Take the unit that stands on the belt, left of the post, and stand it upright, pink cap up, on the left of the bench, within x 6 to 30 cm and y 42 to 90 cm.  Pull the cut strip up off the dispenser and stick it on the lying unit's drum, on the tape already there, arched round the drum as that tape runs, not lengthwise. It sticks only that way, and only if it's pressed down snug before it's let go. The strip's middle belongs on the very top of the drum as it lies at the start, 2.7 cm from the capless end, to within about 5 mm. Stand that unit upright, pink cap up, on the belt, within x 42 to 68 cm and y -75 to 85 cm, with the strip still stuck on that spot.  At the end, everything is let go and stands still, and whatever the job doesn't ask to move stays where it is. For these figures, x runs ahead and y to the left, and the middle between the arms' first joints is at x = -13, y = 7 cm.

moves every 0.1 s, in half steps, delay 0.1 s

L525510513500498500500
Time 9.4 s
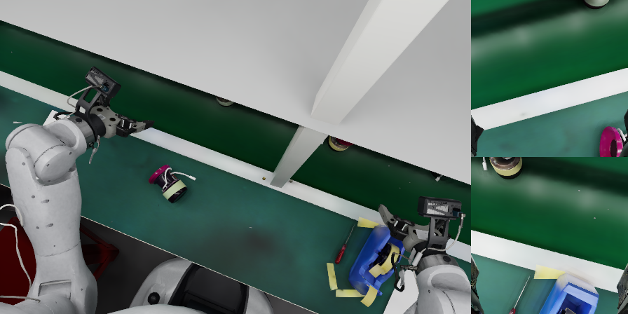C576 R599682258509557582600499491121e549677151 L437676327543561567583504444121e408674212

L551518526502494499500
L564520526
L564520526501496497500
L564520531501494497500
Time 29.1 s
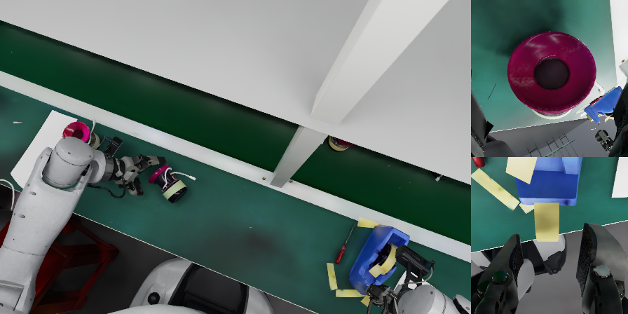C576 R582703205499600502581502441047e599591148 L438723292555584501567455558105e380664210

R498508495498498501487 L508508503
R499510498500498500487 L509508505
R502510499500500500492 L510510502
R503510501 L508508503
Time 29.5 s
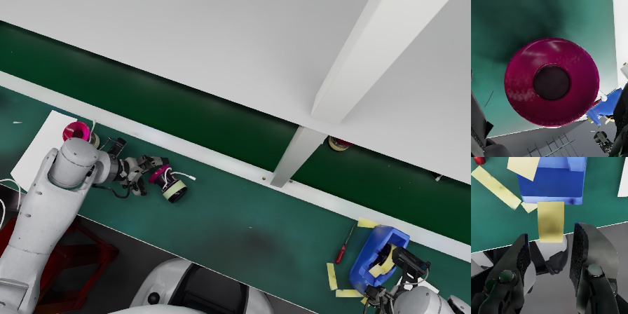C576 R581705204499600501581502441034e599591150 L439725292555583501567455558105e381665210

R503510501 L508508503
R500510500e502496514 L511508504
R500506500e500490515 L508506503
R504502498 L503502503
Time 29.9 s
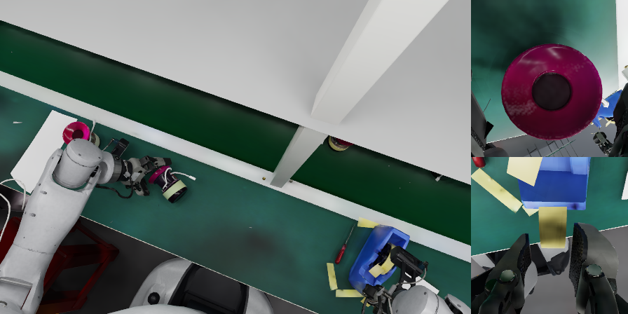C576 R581707204498600502580503441034e599591151 L441727292555583501567455559105e382666211

hold
hold
hold
hold
hold
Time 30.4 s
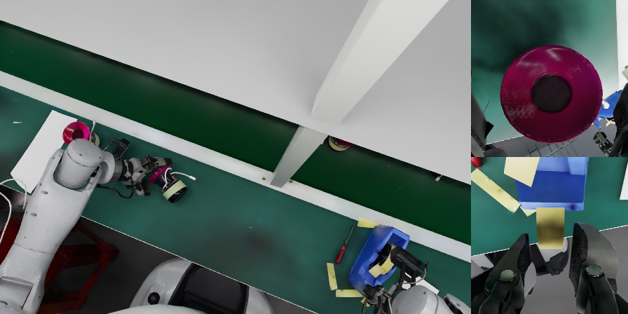C576 R581707204498600501581502441034e599591152 L441727292555583501567455558105e383666211

hold
hold
R500500500500500500479 L500500500500498500460
R500500500500500500479 L500500500500498500460
R500500500500500500488 L500500500500500500460
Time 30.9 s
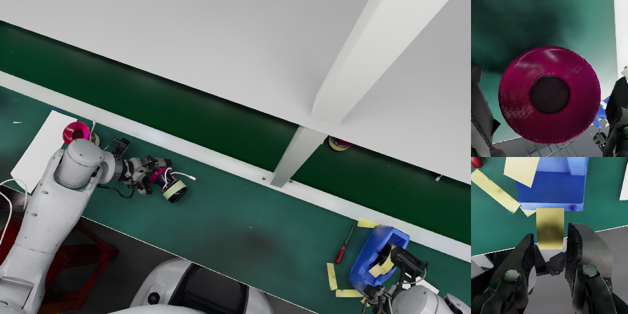C576 R581707204498600501581502441022e599591152 L441727293555583502567454558087e383666211

R500500500500500500494 L500498500500500500460
R500500500500500500494 L500498500500500500460
R500500500500500500494 L500500500500500500460
R500492500500500500504 L500488500
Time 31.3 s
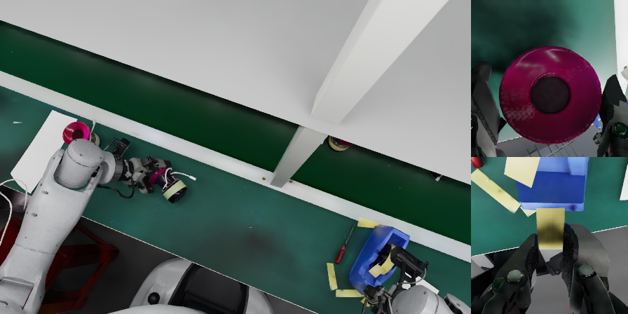C576 R581707204498600501581502441019e599590152 L441727293555583502567454558081e383666211

R500484500 L500478500
R508470508 L498472501
R512462517 L500470500
R511476515 L503482501
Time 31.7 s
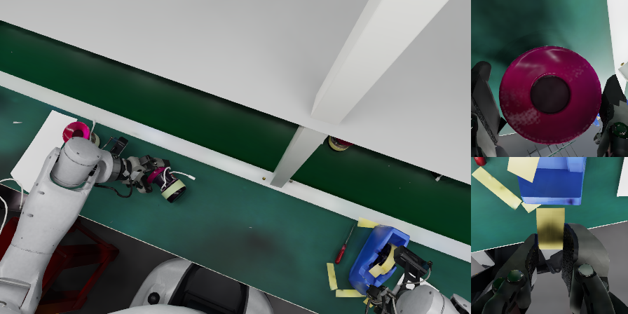C576 R582703205498600501580502441019e599588152 L441723292555584502567455559081e382665211

R505492507e497488508 L503492501
Re499492507
hold
hold
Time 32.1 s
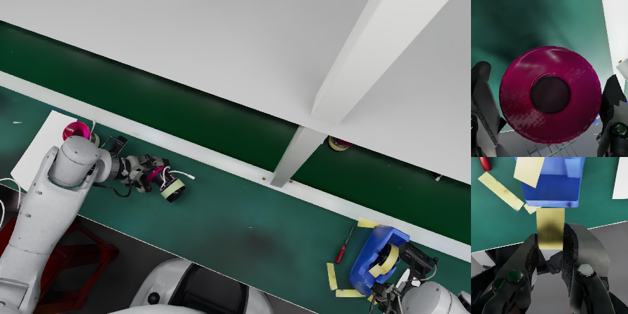C576 R583701207499600502580502441019e598585153 L441722293555584502567455558081e381665211

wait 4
R473498512 L523500483
R446496526500502500500 L546500466
R433496532 L559500456
R433498532502502504500e505508546 L558500457
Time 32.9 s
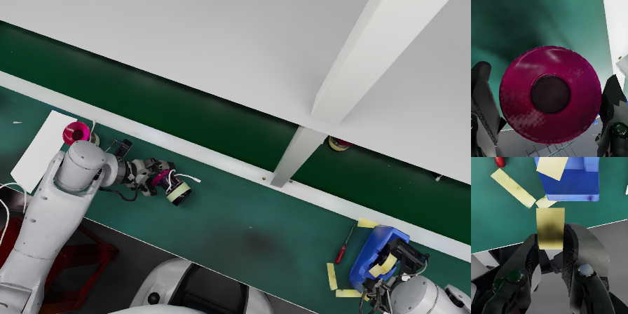C576 R577700210499600501580501440019e599588155 L447721289555584502567455559081e383666208

R433498532e502498560 L558500457
R441498526 L558500457
R438500527500500500500 L558500457e542516466
R434500529e491494574 L559500456e566522456
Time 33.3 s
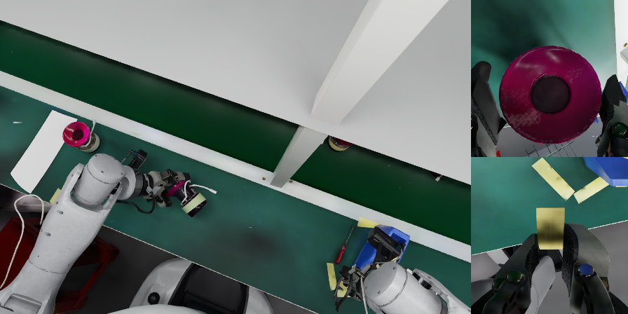C576 R564700216498600502578503438019e600589166 L458721281555584502567455558081e389669203

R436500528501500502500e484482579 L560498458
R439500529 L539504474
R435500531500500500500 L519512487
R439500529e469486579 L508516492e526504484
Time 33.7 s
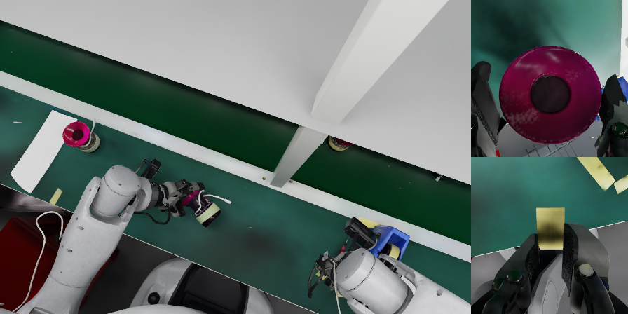C576 R551699222497600503577504436018e597588180 L466721275555583502567454558081e399672196

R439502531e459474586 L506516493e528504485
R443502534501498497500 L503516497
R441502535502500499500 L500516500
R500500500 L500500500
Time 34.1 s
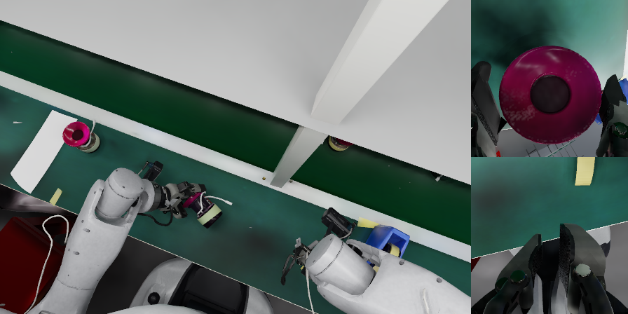C576 R538700228497600503576504435014e591587194 L467724274555583502567454558081e402672194

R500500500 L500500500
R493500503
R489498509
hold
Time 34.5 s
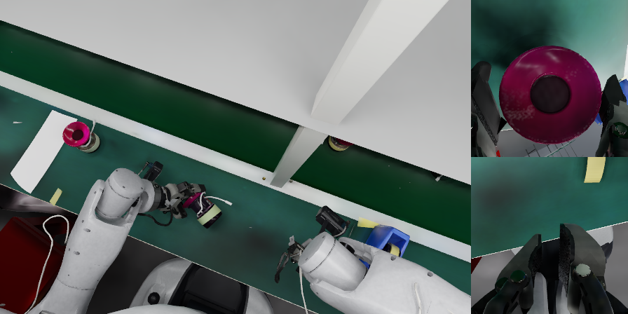C576 R536700228496600503576505435014e590588196 L467724274555583502567455559081e402672194

hold
R514526496499502498514
R528552490499500498508
R530556485e489506520
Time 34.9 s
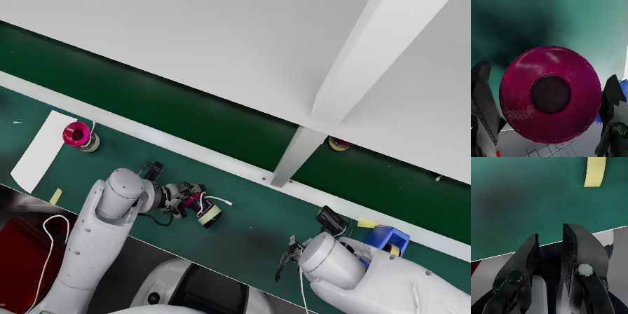C576 R538703228497600504576505435021e590589197 L467725274555583502567455558081e402672194

R530556483496502500508e483502527
R536560487498498495508
R531556486498500496506
R523548483497500499510
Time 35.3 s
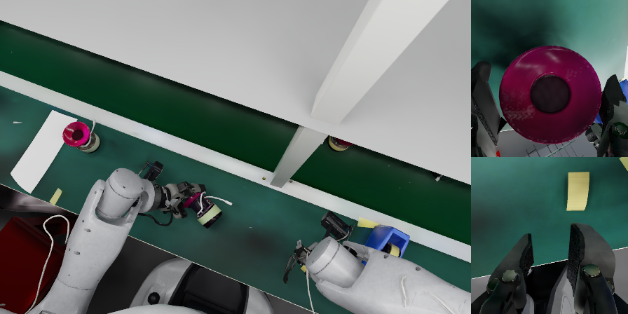C576 R544715226498600503576503435030e589592201 L467725274555583502567454558081e402672194

R521542489497500499510
R519536489497500499506
R516528491
R512522493
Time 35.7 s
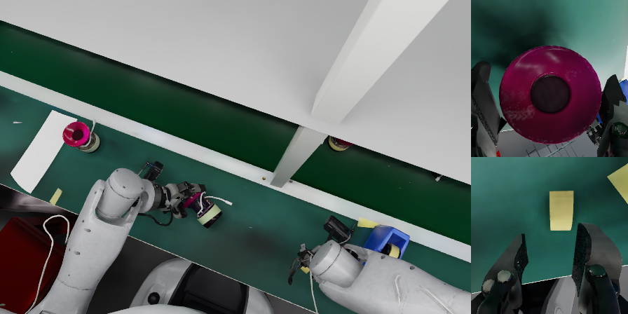C576 R548722224498600502577502436039e589596202 L467725274555583502567454558081e402672194

R510518493e490504513
R507514497e490500513
R506512499499500498494
R503512501499500498494
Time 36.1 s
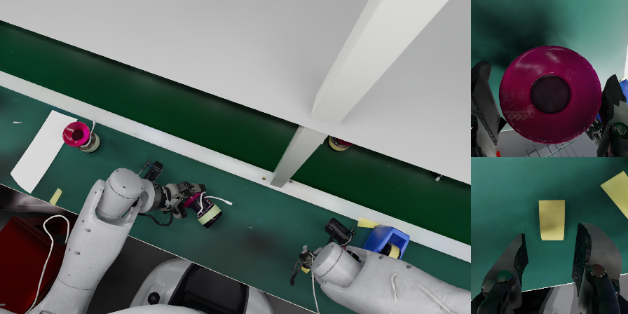C576 R549726223498600501576502436038e588598204 L467725274555583502567454558081e402672194

R500514500499500498495
R501514502
R501510502
R501504502
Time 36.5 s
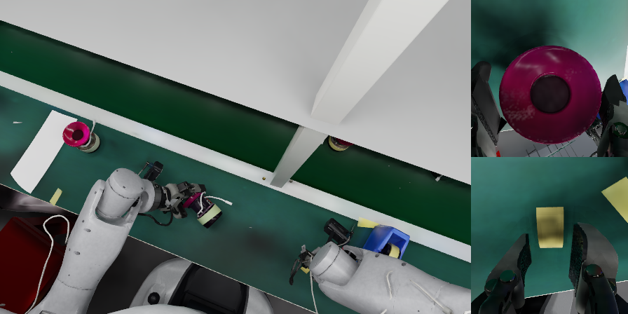C576 R549728223499600501576501435033e587599205 L467725274555583502567454558081e402672194

Re492494508
Re492494508
hold
hold
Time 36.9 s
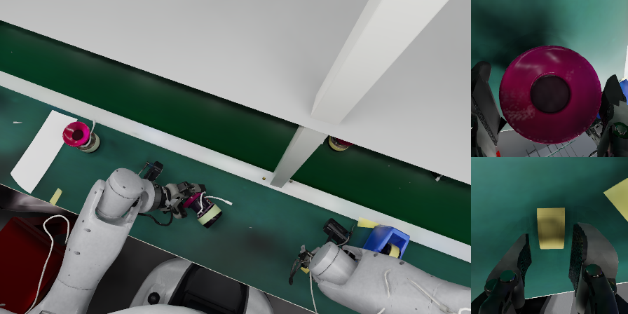C576 R549729223499600501576501436033e586599206 L467725274555583502567454558081e402672194

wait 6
R499502498
hold
hold
R499502498500500500480
R499502498500500500480e494496507
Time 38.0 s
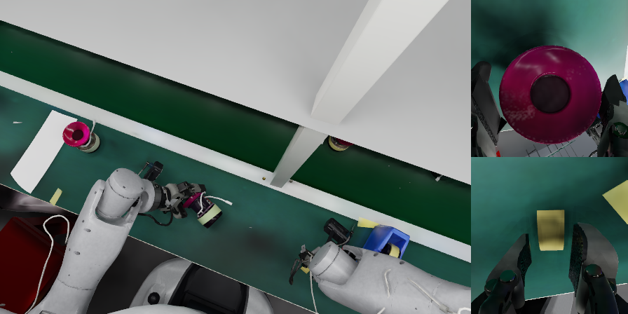C576 R550729223499600501576501436029e586599206 L467725274555583502567454558081e402672194

R499502498500500500488e494496507
R500500500500498500494
R500500500500500500494
R500500500500500500494
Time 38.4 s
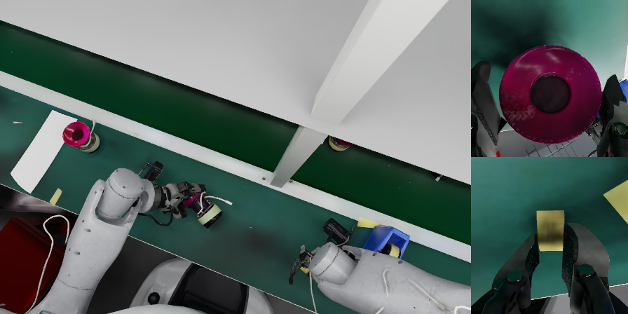C576 R549729223499600501577501436019e586598207 L467725274555583502567454558081e402672194

R500470500500500500504
R500440500
R499424503
R499424503
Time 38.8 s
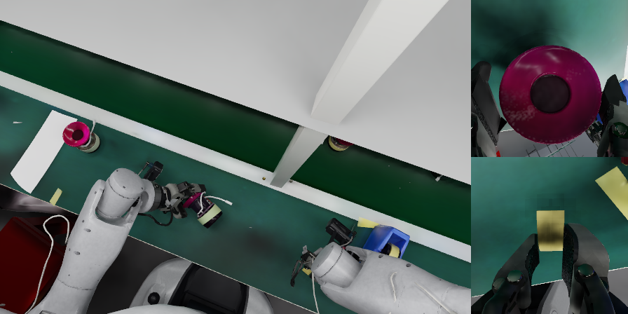C576 R549722222500600501577501436019e586593205 L467725274555583502567454558081e402672194

R500454504
R500484504
hold
hold
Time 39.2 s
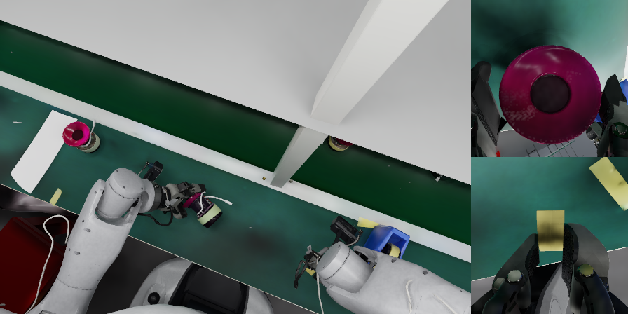C576 R550714223500600502577501436019e587587201 L467725274555583502567454558081e402672194

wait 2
R474490511501502502500 L500502500
R450480524 L500504500
R434476533 L502506499
R457486521
R457488521501500502500 L500504500
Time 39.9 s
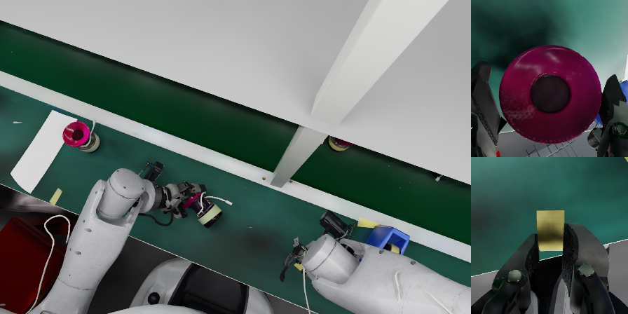C576 R541710227499600502576502435019e584586205 L467725274555583502567455558081e403673194

R447484528 L500504500e518502492
R435480537503500503500 L502504499e522502490
R460490524
R459492522e465492531 L500504500
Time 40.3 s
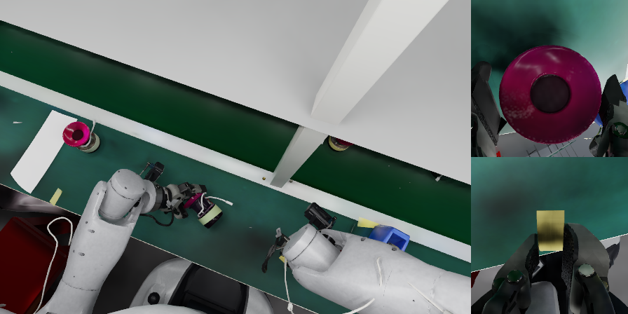C576 R531707232497600502575503433019e579586210 L467726274555583502567454558081e405673193

R445490529502502499500e453490538 L500506500
R434486538504500500500 L500508500
R457492526 L499506498
R456496524 L499504498
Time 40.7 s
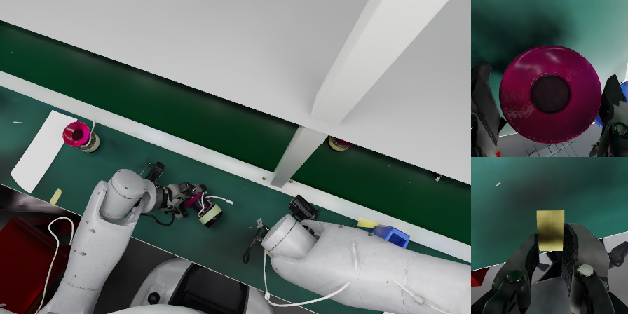C576 R521705237497600503574504432019e572585216 L468727274555583502567454558081e406673193

R445496529503502501500 L499504498
R430496535 L498504496e512500493
R455498522e458498525 L498504496e514500492
R456502524503500501500e456498524
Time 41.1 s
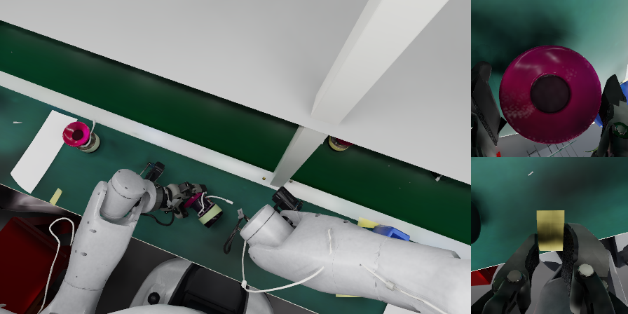C576 R510704242496600504573505432019e565587221 L468727274555583502567454558081e407673193

R446504530
R433504536503502501500
R455504522
R455506522
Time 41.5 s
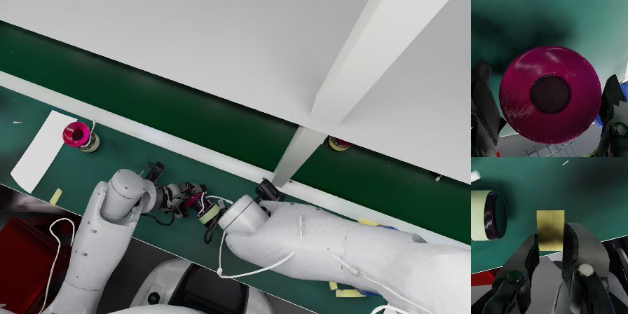C576 R500705247496600505572506430019e556588226 L468727274555583502567454558081e407673192

R444510527501502502500
R435510531
R456508519e455506513
R462508517503500501500e459504511
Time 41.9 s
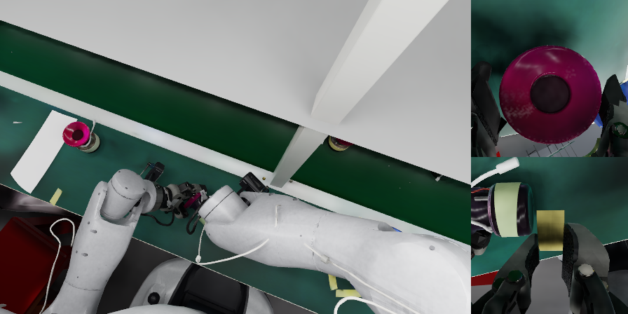C576 R491706252495600505571507430019e548591229 L468727274555583502567454558081e408673192

R467508519
R469508518
R473506512500502500500
R476506510 Le511500495
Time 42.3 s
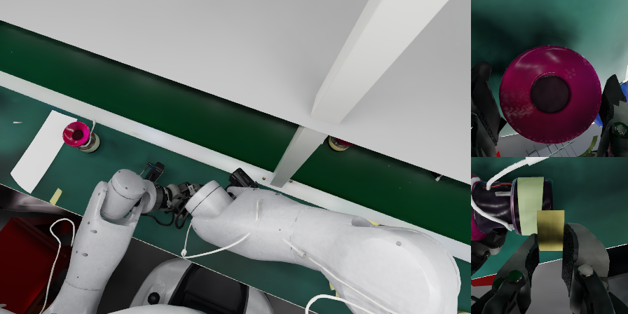C576 R485708255495600506570508429019e542593231 L468727274555583502567454558081e408673192

R480504509 Le511500495
R484504507
R485502506
R485502506
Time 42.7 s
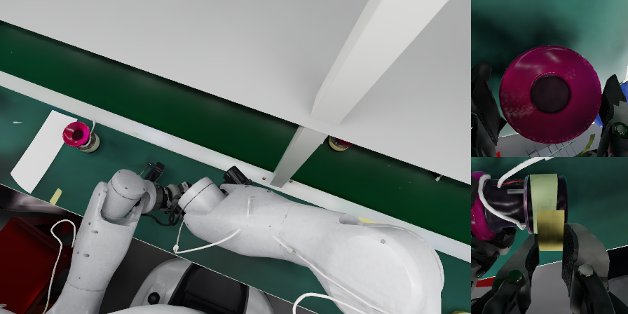C576 R481709257495600506570508429019e539594232 L468727274555583502567454558081e409673192

R485502506
R487502506
R490502502
R494502501
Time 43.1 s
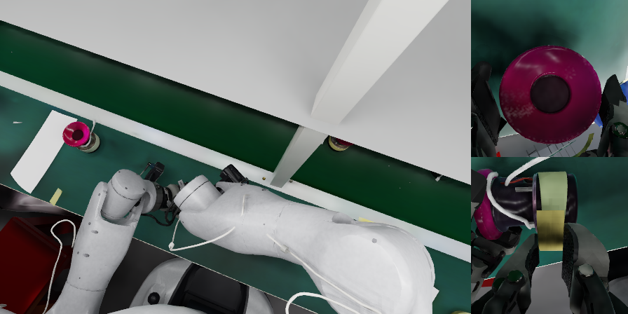C576 R479709258495600506570508429019e537595232 L468727274555583502567454558081e409673192

hold
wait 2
R501508502499500503500
R502514504496500506500
R506516504495500504500
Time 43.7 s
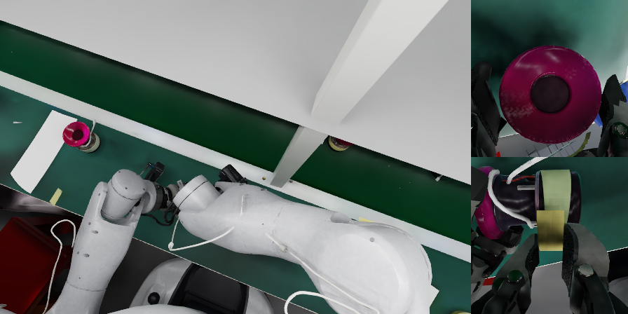C576 R479710258493600505570508429019e537596232 L468727274555583502567454558081e409673192

R508514503496500502500
R503512501
R502512499
R500512500e487498501
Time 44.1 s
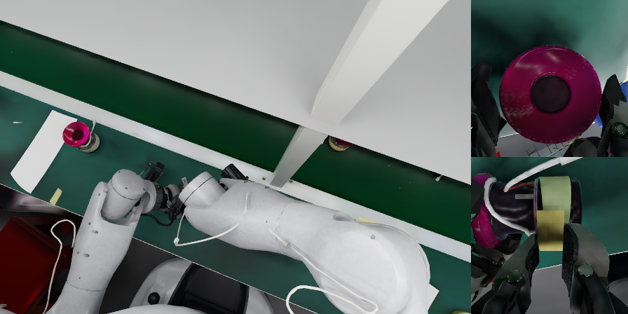C576 R480712258492600503570508429019e538599233 L468727274555583502567454558081e409673192

R497512499e486498502
R500506500
hold
hold
